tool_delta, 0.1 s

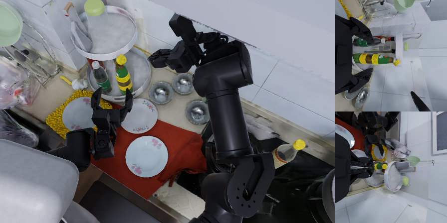R -56 636 495, -73 58 37, 46 0 89, 0. L -203 790 487, 3 4 100, 100 2 -3, 92. Camera 974, 0 90 43, 100 0 0

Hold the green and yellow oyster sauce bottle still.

R500500500 L510508508504502498499
